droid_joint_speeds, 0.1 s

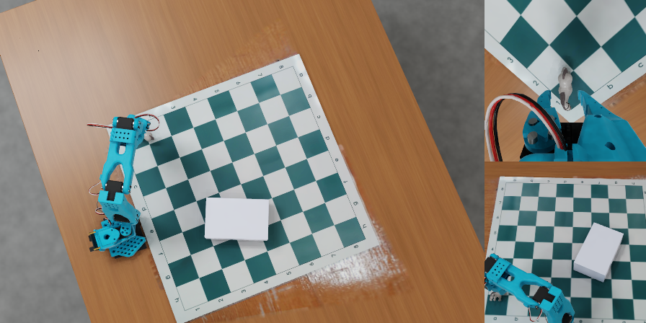R joints -64 14 -8 84 -12, 103 204 69, 5 2 -100, -65 -76 -5, 32. Camera 218 -160 1498, 6 16 -99, 95 -32 0

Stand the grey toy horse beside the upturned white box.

[0.01, 0.20, 0.52, -0.63, 0.01, 0.71]
